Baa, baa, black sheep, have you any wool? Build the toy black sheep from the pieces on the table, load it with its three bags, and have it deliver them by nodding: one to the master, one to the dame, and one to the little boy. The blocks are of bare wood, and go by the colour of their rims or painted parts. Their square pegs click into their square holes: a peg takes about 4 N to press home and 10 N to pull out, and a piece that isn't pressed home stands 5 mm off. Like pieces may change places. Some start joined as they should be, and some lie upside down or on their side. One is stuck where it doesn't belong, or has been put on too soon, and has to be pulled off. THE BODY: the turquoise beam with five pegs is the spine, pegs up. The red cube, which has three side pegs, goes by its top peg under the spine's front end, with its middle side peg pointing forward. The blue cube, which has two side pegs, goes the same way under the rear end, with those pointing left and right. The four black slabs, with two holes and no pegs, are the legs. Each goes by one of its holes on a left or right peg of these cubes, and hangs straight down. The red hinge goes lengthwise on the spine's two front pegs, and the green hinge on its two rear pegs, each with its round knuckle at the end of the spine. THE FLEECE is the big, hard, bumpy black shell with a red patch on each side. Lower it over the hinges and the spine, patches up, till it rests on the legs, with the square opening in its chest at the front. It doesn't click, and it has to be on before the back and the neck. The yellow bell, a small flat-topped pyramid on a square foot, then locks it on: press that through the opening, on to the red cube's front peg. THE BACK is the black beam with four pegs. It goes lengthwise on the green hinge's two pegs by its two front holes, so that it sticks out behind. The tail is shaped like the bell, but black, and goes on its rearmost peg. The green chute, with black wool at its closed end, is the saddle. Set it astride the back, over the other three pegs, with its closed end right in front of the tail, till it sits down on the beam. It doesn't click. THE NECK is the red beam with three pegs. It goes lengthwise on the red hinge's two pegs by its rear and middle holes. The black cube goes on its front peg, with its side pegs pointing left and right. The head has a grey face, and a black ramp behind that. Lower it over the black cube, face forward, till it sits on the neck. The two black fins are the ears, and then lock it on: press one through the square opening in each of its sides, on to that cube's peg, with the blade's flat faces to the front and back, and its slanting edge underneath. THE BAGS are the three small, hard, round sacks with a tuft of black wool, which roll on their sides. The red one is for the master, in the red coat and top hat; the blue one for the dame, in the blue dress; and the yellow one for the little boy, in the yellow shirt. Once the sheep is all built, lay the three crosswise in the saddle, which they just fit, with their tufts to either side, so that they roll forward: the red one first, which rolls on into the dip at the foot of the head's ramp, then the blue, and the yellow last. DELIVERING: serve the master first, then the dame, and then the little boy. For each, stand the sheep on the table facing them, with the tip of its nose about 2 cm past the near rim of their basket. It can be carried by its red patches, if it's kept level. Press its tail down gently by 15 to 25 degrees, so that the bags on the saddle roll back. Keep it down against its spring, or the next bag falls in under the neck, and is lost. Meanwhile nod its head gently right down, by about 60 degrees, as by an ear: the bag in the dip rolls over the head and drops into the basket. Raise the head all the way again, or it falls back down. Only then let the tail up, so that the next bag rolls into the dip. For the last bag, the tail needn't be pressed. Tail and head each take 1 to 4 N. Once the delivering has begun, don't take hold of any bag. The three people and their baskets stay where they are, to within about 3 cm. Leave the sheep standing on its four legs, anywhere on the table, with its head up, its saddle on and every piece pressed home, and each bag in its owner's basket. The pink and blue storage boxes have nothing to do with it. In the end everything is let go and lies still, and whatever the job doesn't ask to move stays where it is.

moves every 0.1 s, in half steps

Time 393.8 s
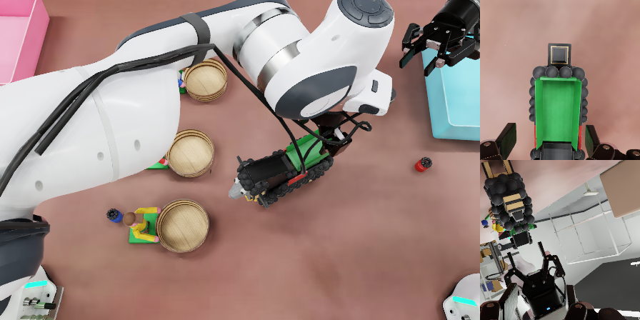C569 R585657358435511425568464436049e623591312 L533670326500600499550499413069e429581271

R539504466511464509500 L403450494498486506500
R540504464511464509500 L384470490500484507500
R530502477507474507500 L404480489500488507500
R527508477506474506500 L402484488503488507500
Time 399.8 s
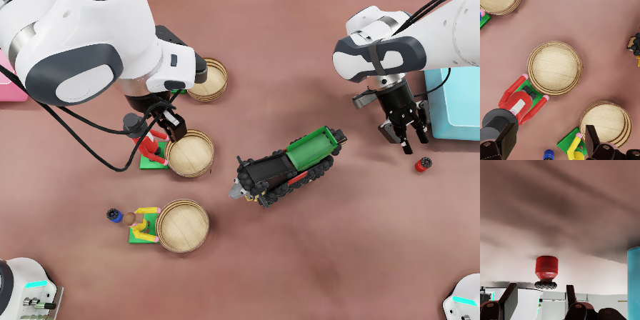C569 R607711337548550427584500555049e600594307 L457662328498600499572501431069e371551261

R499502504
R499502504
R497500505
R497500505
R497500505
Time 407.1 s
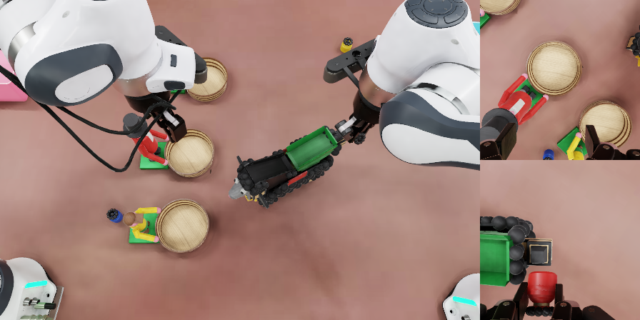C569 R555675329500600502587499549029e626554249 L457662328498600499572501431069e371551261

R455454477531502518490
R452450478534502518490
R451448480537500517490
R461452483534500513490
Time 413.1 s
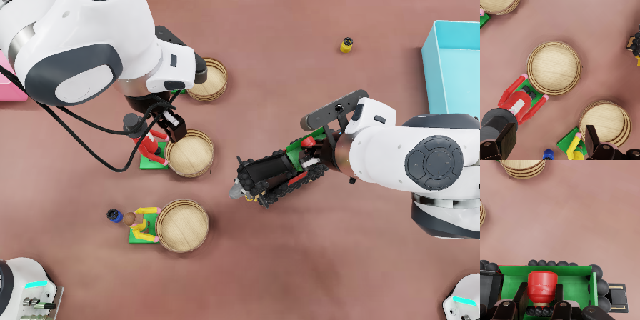C569 R534682325476587543588501548029e619554247 L457662328498600499572500431069e371551261

R503498499
R504496501
R506496499
R504496498
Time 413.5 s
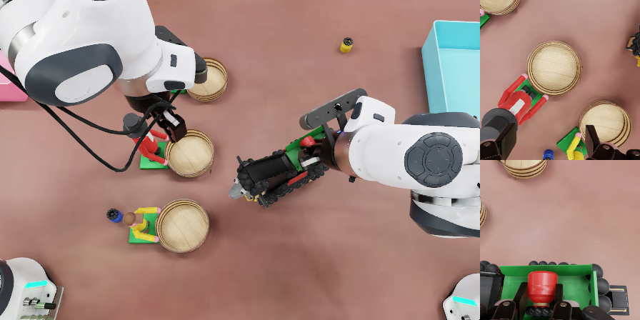C569 R534682325475587543587501549029e619554248 L457662328499600499572500431069e371551261

R505498496
R507498497
R507500497
R508500498
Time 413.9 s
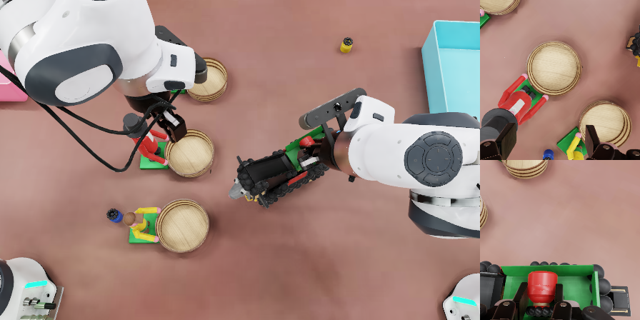C569 R533682325475587542587501549029e619554248 L457662328499600499572500431069e371551261

R508500498
R508498498
R507496500
R504496501
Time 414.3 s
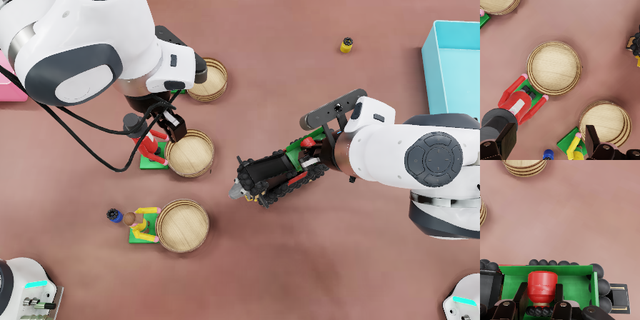C569 R534682325475587542587501549029e619554248 L457662328499600499572500431069e371551261

R504496501
R503496499
R503496499
hold
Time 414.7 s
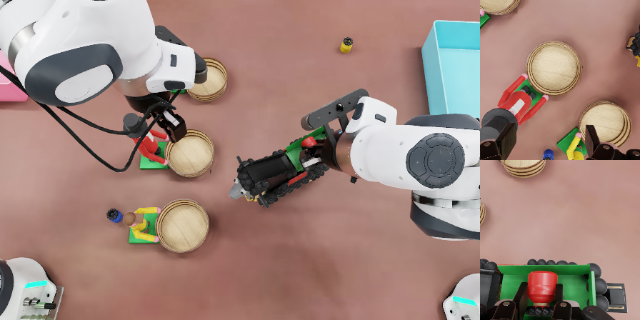C569 R534682325476587543587500549029e619554247 L457662328499600499572500431069e371551261

hold
hold
hold
hold
hold
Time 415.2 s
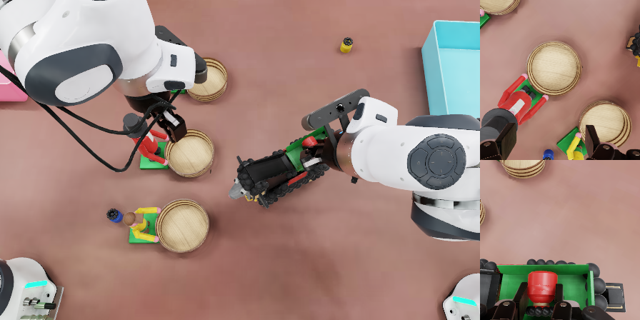C569 R535682325476587543587500549029e619554246 L457662328499600499572500431069e371551261

R498502499500500500514 L489498495496496499500
R498502499500500500507 L481494490493490500500
R498494499500500500507 L457490478486478500500
R499484497 L434484466480468501500
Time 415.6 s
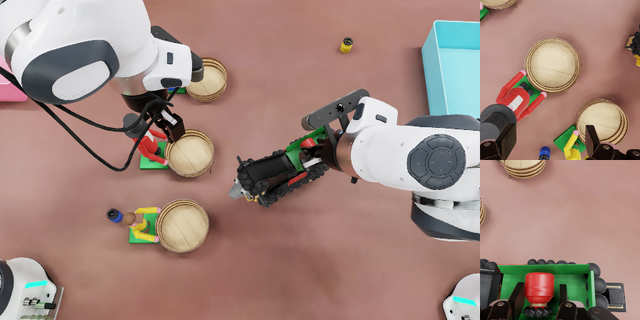C569 R534681325476587543587501549036e620554246 L455662327499600495575497434069e369551261

R502464494 L418482458474458502481
R508448491 L410480455473452501481
R514426490 L421482464472450503482
R517410489 L433484475472448503500
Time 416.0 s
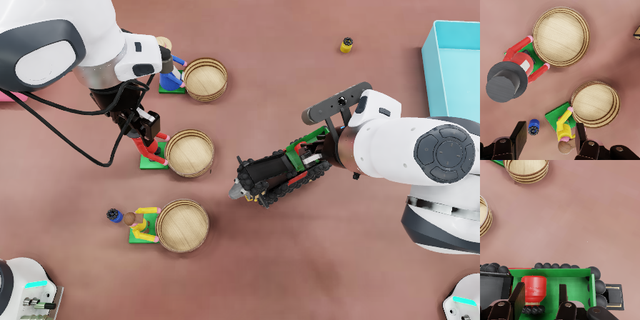C569 R534674324475587542588502548036e624554241 L445661322502598482587489452049e362551260

R516426491 L455488485479460503500
R513440494 L461496491481460504500
R513456499 L461502493477458506500
R512478503 L451520487472452506500
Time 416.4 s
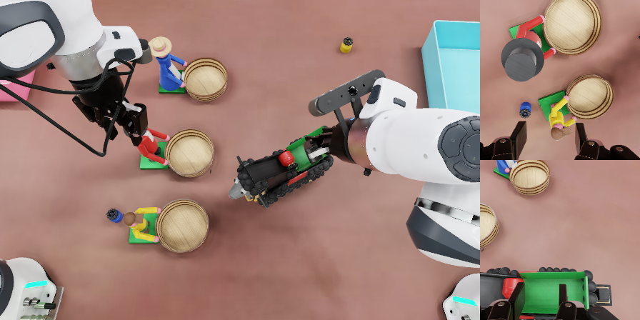C569 R534664323475586544588501548036e631554233 L439660321507596472594484471049e359551259

R509492504 L441534485470448506500
R508502503 L437554480470448506500
R508506503 L437566475471448507500
R506506502 L456554480478462507500
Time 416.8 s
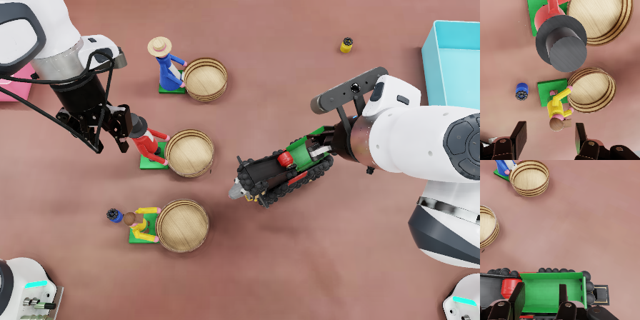C569 R535663323475586544588501548036e632554233 L431667317515591460598482496049e357552260

R505506503 L461560483481462507500
R505504503 L465566484480460508500
R501504503 L471560490483464508500
R499502502 L464570488482462509500
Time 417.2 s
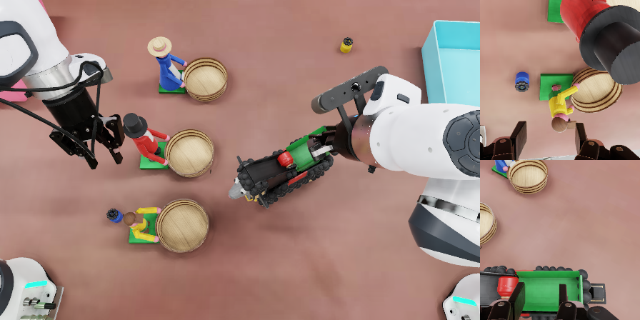C569 R536663323476587543587500549036e633554233 L426675313522586455597482514049e357552261

L463578487480460508500
L466568490482464509500
L460576488480464508500
L459580485480462508500
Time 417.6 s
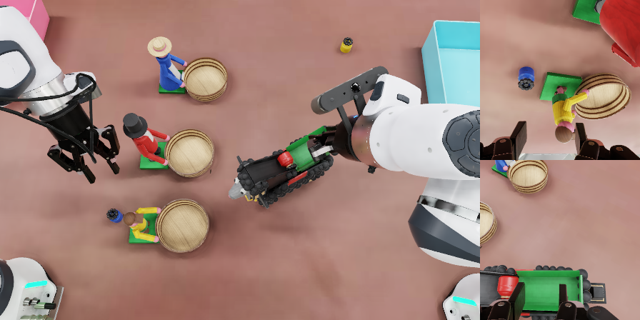C569 R536663323476587543587500549036e633554233 L423685310530582451593485533049e361552264

L463570490483468508500
L458578487481468507500
L458578487481468507500
L461574491484470506500
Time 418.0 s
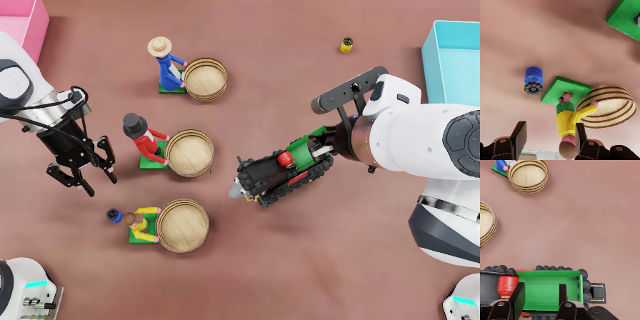C569 R536663323476587543587500549036e633554233 L419694306539576449586490550049e367552268

L459572490486474507500
L462562492486478507500
L466554494488482507500
L469546496489484505500
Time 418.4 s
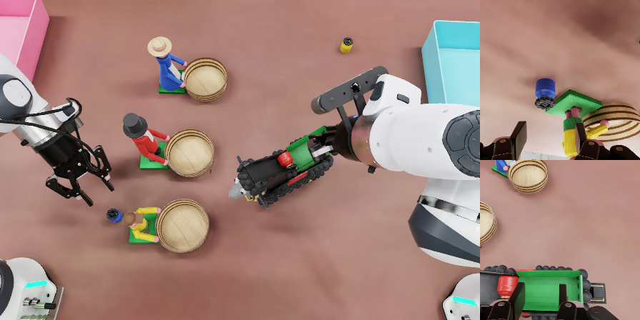C569 R536663323476587543587500549036e633554233 L415702304544574449580494560049e376554273

L473536497491488503500
L476530496491490503500
L481524497492490502500
L485522497492490502500e525514531
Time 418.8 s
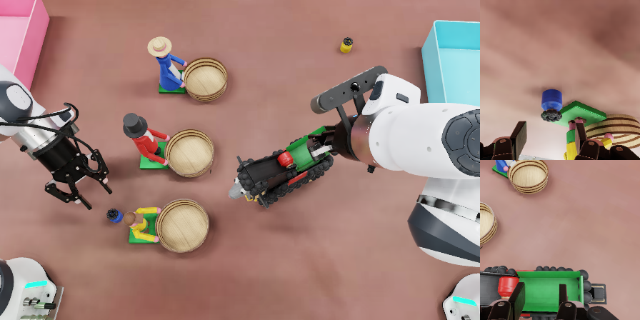C569 R535663323476587543587500549036e633554233 L413706303545573449577497564049e380555276

L486522496490490501500
L487522494490492501500
L489518495491494499500
L493514496493498500500
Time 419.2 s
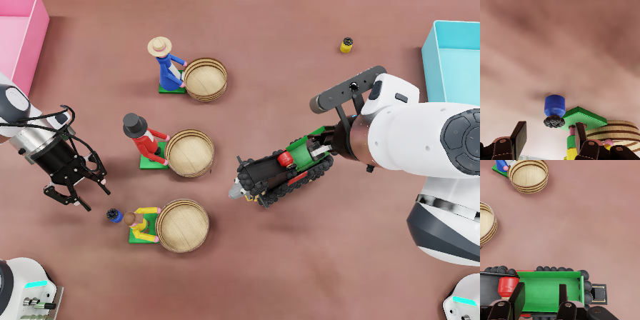C569 R535663323476587543587500549036e632554233 L411708303548572450574498568049e382556278

L498510496
L499508497
L500506500
L498506499
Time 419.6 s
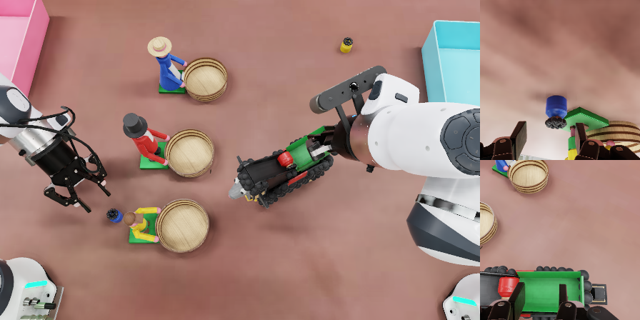C569 R535663323476587543587500549036e632554233 L412708302548572449574499568049e383556279

L497506501
L498506503
L499504504
L499502504
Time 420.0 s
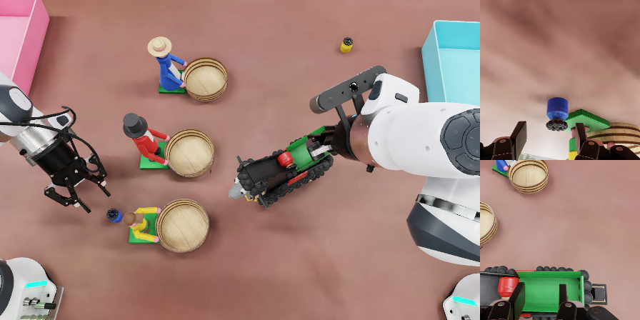C569 R535663323476587543587500549036e632554233 L411709302548571448574500568049e384557280

hold
hold
hold
L501496498
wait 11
R514502507498504499500 L506498499
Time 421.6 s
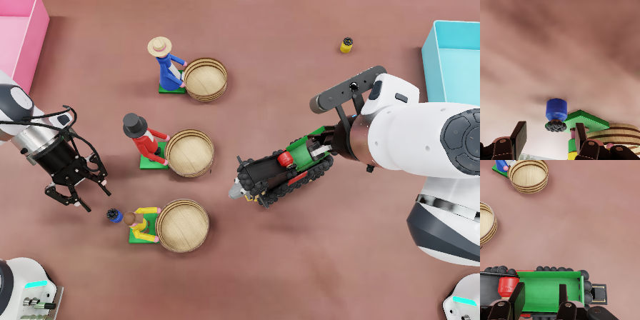C569 R535663323476587543587500549036e632554234 L411709303547571448574500567049e385557281

R527504513496508499500 L508502498502496501500
R553510525494514498500 L517516489
R571514535489518498500 L522530481
R571514530491518499500 L523536477
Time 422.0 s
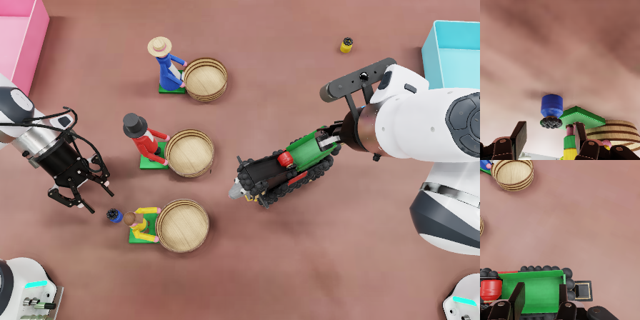C569 R542664328480589541591501542036e633554234 L414709301550570449572499569049e385557281

R577516532489518498500 L518546473
R584518529489520498500 L514554476502504508500
R588518530488520497500 L511560476502504508500
R593518533487522498500 L503558481501506510500
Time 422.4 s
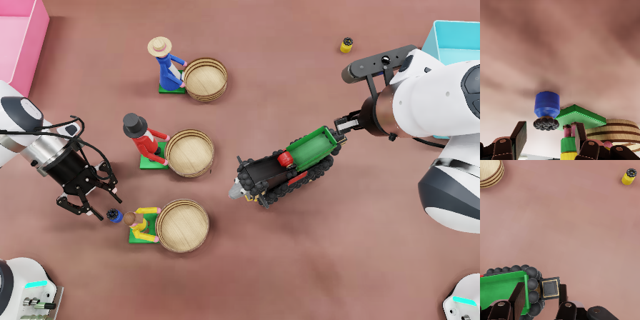C569 R553667334485592537595502532036e634554236 L418712298552569450571497570049e388558281

R593518533487522498500 L498552484501506510500
R592518532488522499500 L495546489501506510500
R591518534489522498500 L495540497502504508500
R591520534488522497500 L496536499502504508500
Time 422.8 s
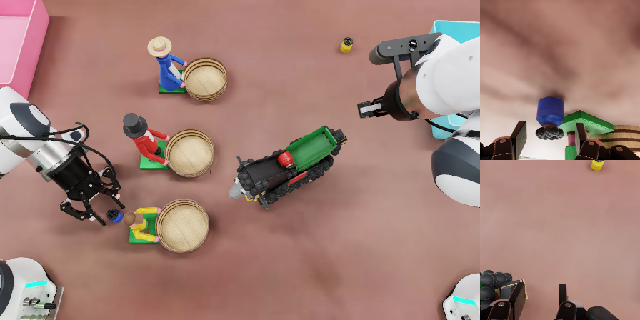C569 R566669340491594533598503521036e636554237 L419715296551569449572498570049e391560283

R589520532487522498500 L496534499502504508500
R587522536487522498500 L494534501502504508500
R583522541487522498500 L494532501503504507500
R581522544487522498500 L493532503502504508500
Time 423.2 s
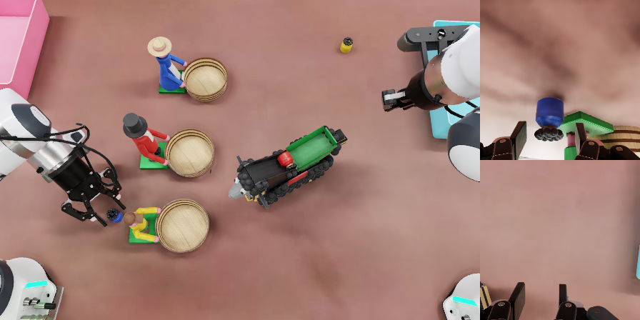C569 R580672345495596527600503509036e636554238 L419715295552569449571498570049e392560283

R579522547485522497500 L492532502502504508500
R579524550485522497500 L492532502502504508500
R578524552485522497500 L494528501502504508500
R580526553485522497500 L494522501501504506493
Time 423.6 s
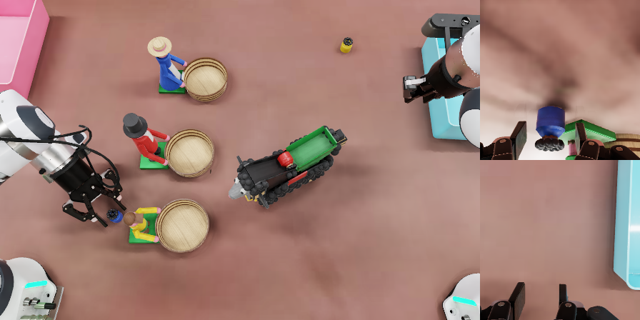C569 R593674351498598521600502497036e635553242 L419718295549571449572499569049e394561284

R580526553483522496500 L497514501501504503493
R567524547486520496500 L499506502500502500494
R554522541488516497500
R543518536491514496500 L502494501
